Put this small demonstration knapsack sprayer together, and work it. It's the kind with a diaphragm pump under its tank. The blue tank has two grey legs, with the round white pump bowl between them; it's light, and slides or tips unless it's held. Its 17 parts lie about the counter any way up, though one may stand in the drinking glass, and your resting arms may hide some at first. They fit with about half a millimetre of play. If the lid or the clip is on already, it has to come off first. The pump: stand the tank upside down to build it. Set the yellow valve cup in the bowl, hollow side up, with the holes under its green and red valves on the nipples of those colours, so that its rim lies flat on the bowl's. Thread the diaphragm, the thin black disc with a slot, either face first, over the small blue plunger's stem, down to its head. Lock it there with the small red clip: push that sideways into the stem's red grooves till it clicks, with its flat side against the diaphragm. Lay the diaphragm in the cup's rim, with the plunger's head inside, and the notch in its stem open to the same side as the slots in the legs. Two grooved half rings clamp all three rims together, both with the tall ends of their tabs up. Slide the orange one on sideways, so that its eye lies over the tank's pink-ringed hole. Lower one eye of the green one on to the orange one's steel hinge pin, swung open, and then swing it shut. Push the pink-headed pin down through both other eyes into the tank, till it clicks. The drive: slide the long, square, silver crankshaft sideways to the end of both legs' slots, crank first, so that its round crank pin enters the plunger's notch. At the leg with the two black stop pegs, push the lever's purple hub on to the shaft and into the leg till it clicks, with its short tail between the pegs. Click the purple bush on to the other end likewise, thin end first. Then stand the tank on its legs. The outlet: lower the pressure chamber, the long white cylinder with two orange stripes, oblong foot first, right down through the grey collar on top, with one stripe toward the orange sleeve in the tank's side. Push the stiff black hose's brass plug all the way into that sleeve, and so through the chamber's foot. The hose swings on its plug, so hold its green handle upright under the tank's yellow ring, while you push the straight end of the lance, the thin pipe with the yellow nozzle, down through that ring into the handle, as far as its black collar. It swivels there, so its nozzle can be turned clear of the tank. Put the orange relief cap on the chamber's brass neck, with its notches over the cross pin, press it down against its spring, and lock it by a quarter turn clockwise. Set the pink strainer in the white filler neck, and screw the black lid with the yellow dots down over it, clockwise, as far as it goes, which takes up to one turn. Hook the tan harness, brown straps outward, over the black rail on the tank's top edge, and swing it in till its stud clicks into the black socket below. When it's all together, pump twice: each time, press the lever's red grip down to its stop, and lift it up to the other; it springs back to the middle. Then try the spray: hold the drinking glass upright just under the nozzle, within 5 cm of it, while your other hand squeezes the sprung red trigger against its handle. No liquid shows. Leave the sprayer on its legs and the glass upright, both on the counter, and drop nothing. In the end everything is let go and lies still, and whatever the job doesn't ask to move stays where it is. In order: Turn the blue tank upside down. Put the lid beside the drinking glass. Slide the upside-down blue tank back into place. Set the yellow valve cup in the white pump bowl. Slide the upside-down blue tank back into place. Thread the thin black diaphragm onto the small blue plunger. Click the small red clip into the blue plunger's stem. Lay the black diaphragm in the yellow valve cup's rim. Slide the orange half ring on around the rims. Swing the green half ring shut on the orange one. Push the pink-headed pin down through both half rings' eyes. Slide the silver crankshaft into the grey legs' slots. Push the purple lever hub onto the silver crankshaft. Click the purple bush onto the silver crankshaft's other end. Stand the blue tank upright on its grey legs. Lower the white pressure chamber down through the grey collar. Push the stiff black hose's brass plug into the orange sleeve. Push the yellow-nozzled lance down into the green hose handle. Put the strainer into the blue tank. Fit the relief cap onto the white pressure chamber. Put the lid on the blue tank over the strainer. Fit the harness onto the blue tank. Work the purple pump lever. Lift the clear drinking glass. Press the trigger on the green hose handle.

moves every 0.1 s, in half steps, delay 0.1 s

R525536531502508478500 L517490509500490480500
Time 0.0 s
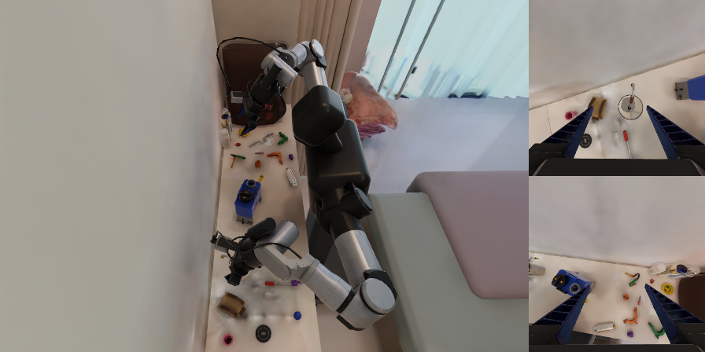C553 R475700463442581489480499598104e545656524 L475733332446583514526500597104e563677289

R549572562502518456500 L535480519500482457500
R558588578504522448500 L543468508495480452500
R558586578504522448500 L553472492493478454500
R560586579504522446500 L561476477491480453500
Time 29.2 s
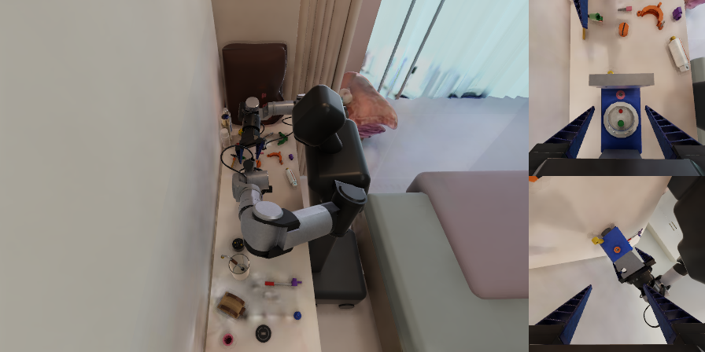C553 R483748462496540408574439470096e552718528 L491753417498589546600499506098e505662331

R476528624551546457495 L505422434455478502500
R479528622553548459500 L502426425441470501500
R481528621553548459495 L501430419445462502500
R481526619552548461500 L501436413455454502500
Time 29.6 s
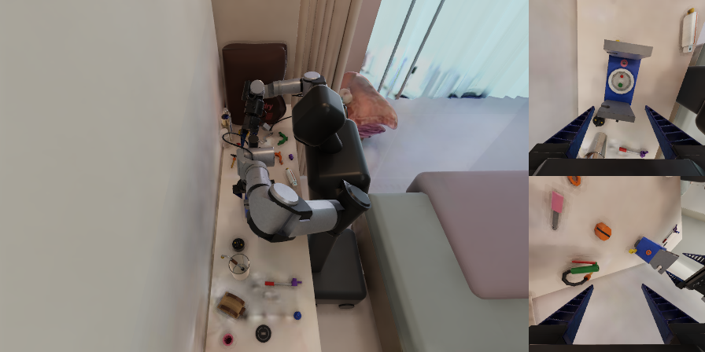C553 R478754487486574434535441427090e556696535 L492739402493599509596504527098e512650335

R480528623550552463495 L508450394469438500500
R484530623548554462500 L512460384482426501500
R484530627547560466494 L519472371491422502496
R482526625544562472500 L521478370499420506500
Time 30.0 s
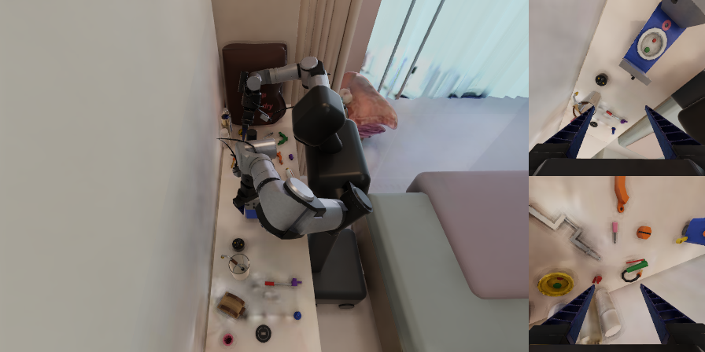C553 R475761514490595471485470406084e550683534 L493730378494599491570511570098e521645328

R484526625544564474494 L523494368506420513500
R482526623541566475500 L525506370509420518500
R485514566523538486500 L531518372512420523500
R494502529509510496500 L530526373515420527500
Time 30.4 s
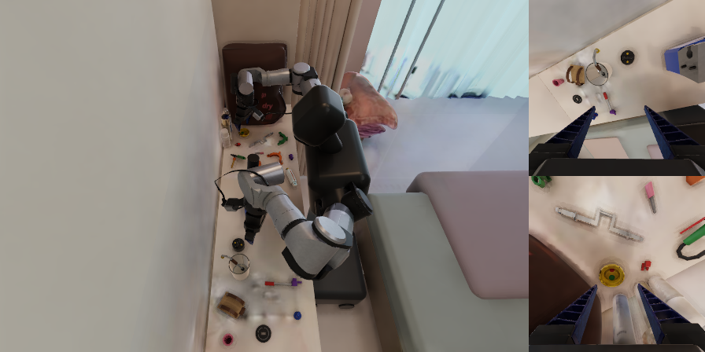C553 R472766534500600498446498416076e542688533 L497730350486599492514511598095e540655305

R501498518 L532532378515424525495
R501498518 L531534380516424523495
R501498518 L524546385515422515500
R501498518 L519560392515420505500
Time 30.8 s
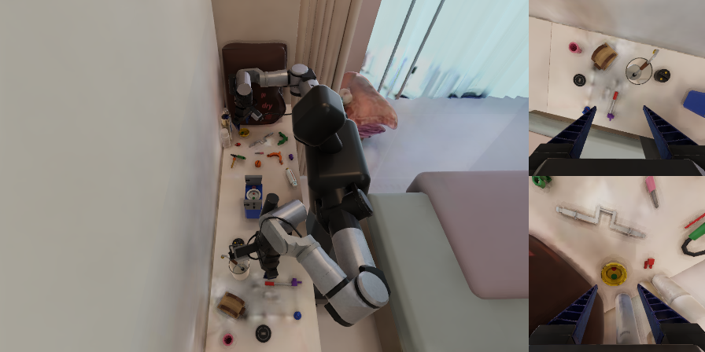C553 R472766534500600498446498416076e541690532 L501737324473596490457497590091e563676289

R501498518 L516576397518420491500
R501498518 L511586398519422483500
R501498516 L509590398520422481500
R501498516 L509588398520420481500e494484501
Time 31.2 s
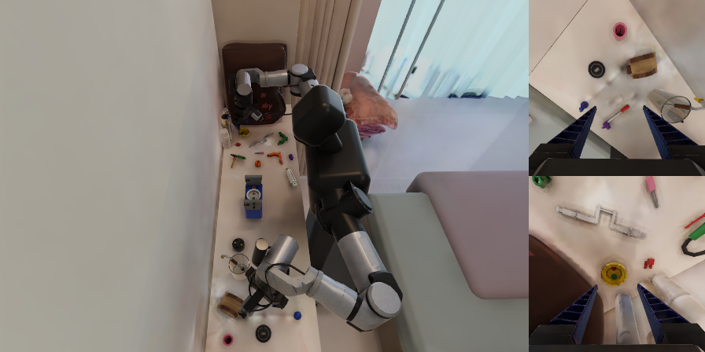C553 R472766534500600498446498416076e541690532 L503754303487599492415493552091e571684288

R501498518 L507588398518420481494e474474499
R501498518 L508588396518420481494
R501498516 L508552436511452488500
R501498516 L505514474501486496500
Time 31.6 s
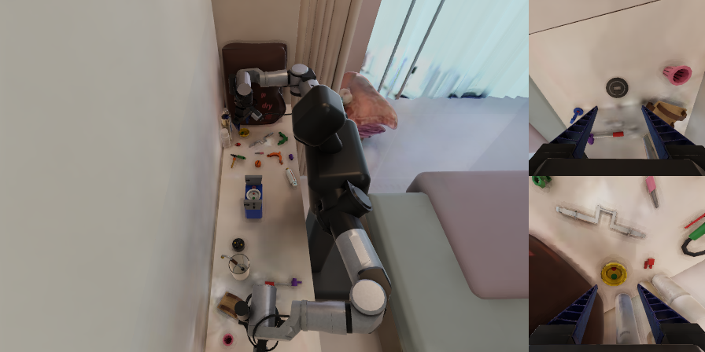C553 R472766534500600498447498416076e541689532 L505770285501600500400501504086e567681288

R501498518 L497498504
R501498518 L497498504
R501498516 L497498506
R501498516 L497498506
R501498518 L497498506
R501498518 L497498504
R501498516 L497498504
R501498516 L499498504
R501498518 L499498504
R501498518
R501498516
R501498516
R501498518
R501498518
R501520518504504501500
R502542521506508501500
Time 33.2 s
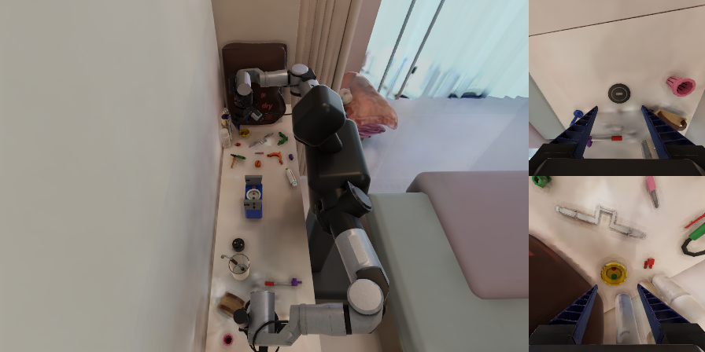C553 R471767534499600498446498416076e541690532 L504769285500600500400500505086e566681288

R506554522506506499500
R513556519505502495500
R511540518503502496500
R509522518
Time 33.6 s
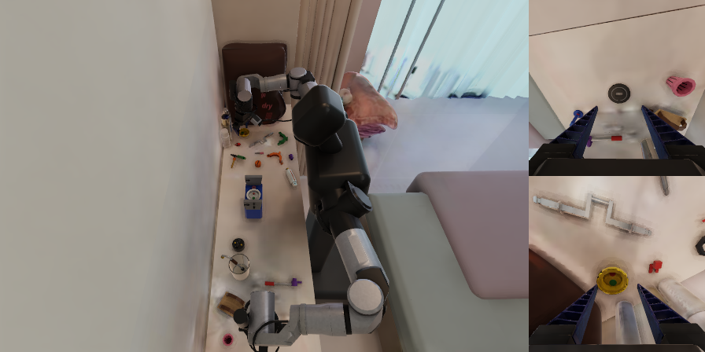C553 R471776534499600498445498417075e540694532 L504769285500600500400500505086e566681288

R509510518
R509506518
R507504518505502497460
R507504518505502497460
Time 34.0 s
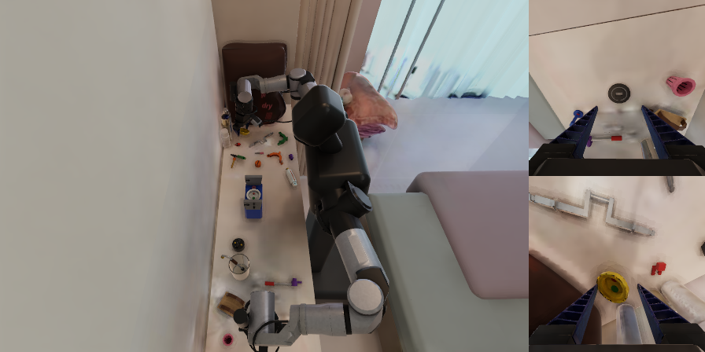C553 R472777536500600500444500417062e540694532 L504769285500600500400500505086e566681288

R501502506502500500460
R500500498500500500460
R502500500500500500469
R500500498498500500479
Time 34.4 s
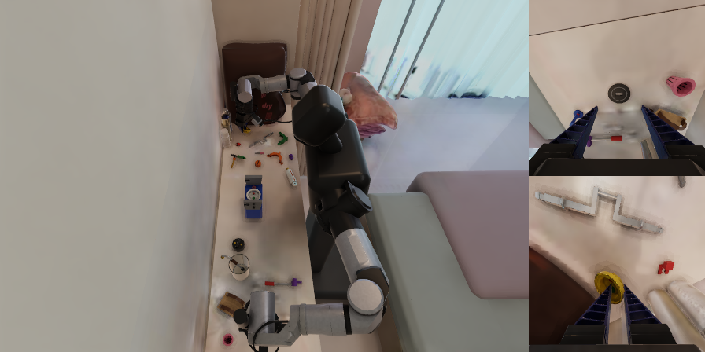C553 R472776537500600501444501417021e541694532 L504769285500600500400500505086e566681288

R501502496498500500480
R501502496500500500480
R503502496500500500480
R502502498
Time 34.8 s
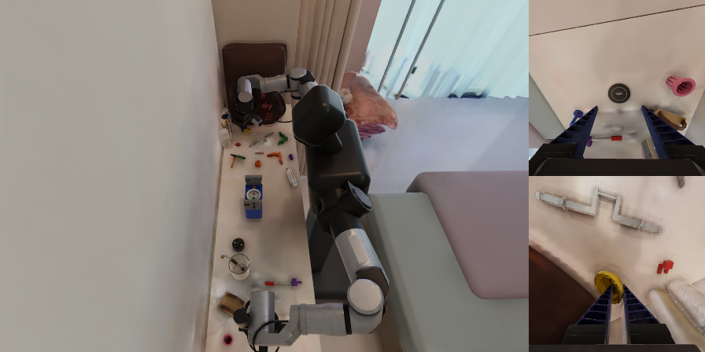C553 R472776537499600501444501417020e541694532 L504769285500600500400500505086e566681288

R500504498
R501504496
R501504496
R503504496
R503504496
R501504496
R500504498
R503504496
R503504496
R503504496
R503504496
R503504496
R503504496
R502504498
R502504498498500498540
R503504496498500498540
R500502498500500500540
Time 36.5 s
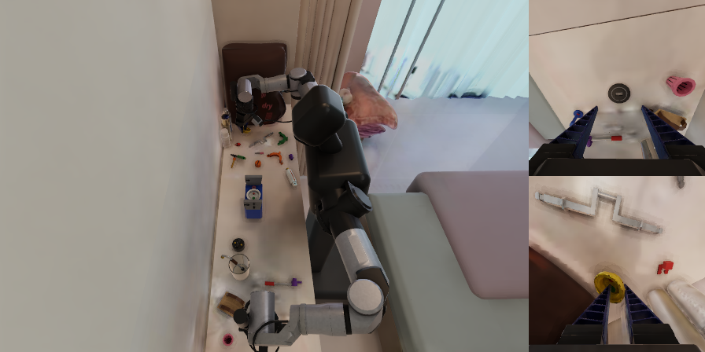C553 R472777536500600500444500417046e541694532 L504769285500600500400500505086e566681288

R498498502500500500530
R501498506502500500517
R504498511502502498509
R505498515
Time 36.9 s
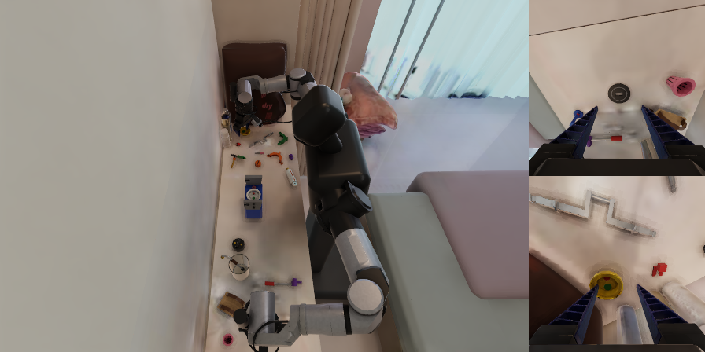C553 R471777534499600499445498417073e540695532 L504769285500600500400500505085e566681288

R505498517
R505498517
R505498517
R505498515
R505472515
R505446517
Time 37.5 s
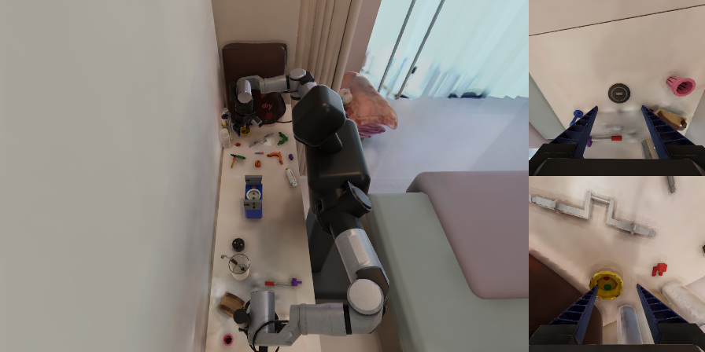C553 R472776534500600498444498417073e541693532 L504769285500600500400500505085e566681288

R501412518
R496394520506500503500
R494384521507500503500
R494386521506502501500
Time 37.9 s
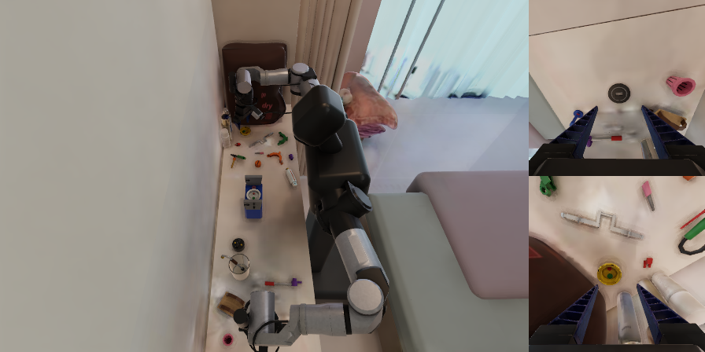C553 R473758534501600498445499417073e541687532 L504769285500600500400500505085e566681288

R495428517
R495472515
R502494511
R502494511
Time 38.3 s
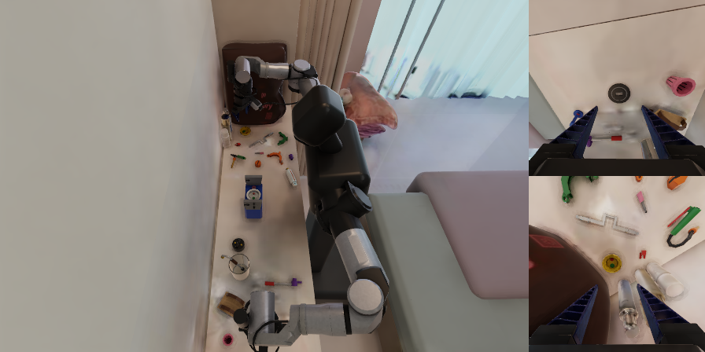C553 R472750535500600499444500417075e542682532 L504769285500600500400500505085e566681288

R500496508
R500496508
R500496508
R500496508
R501496506
R501496506
R501496506
R501496506
R501496506
R501498506
R501498506
R501496506
R501496506
R509530508510500514500
R516564511519502526500
R537592511524500523500
R551602512521500518500
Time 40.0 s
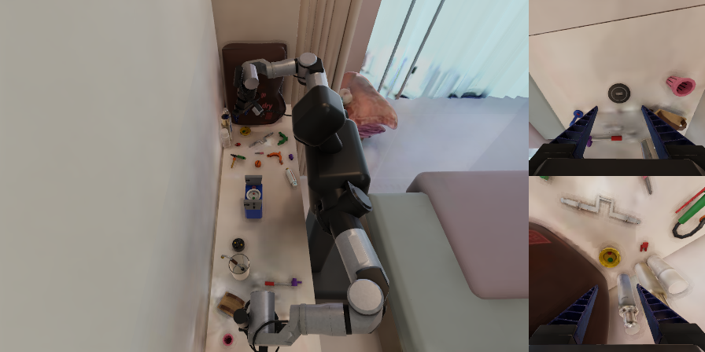C553 R471758537482598510443498418074e549672532 L504769285500600500400500505085e566681288

R539562508513500509500
R532530502
R506504501
R504502501
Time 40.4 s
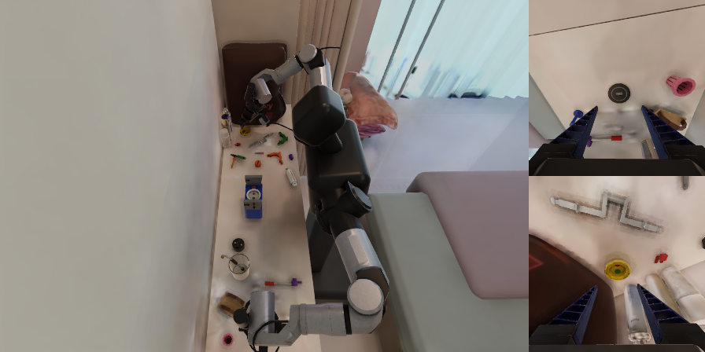C553 R476765538478596516443500418075e552665530 L504769285500600500400500505085e566681288

R504502499
R504502499
R502502498
R502502498
R502502500
R502502498
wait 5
R497526504
R491548506
R489552512
R489544516
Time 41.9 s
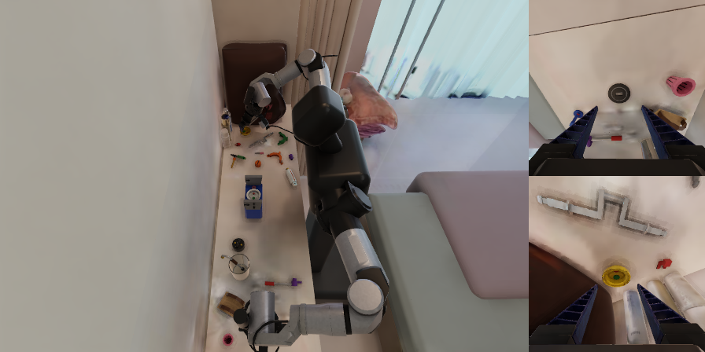C553 R475773537479597514443500418075e552673533 L504769285500600500400500505085e566681288

R491528515
R495514513
R500504512
R500500510
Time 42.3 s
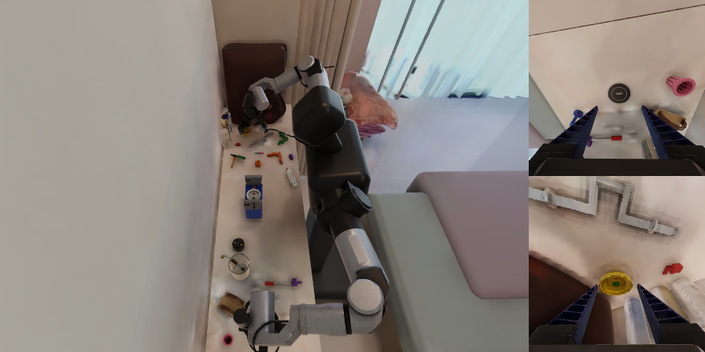C553 R474777538478597515443500418075e552680534 L504769285500600500400500505085e566681288

R500500508500500500460
R500500508500500500460
R498498502500500500460
R498498502500500500460
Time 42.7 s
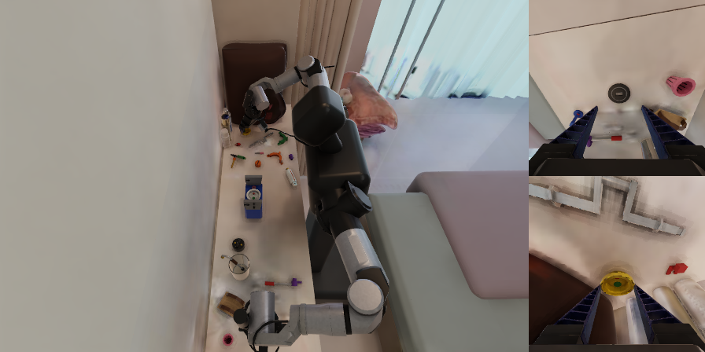C553 R474777539479597515443500418061e552680534 L504769285500600500400500505085e566681288

R496498501500500500460
R496498501500500502460
hold
hold
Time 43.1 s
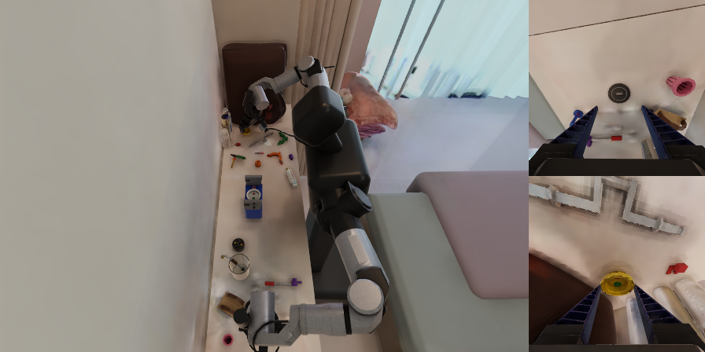C553 R474777539479597515443500418061e552679534 L504769285500600500400500505085e566681288

hold
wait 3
R499468496502496498490 L500484553521500506500
R500438492502494498490 L500470608540500512500
R501428462509460494490 L498462628548502515500
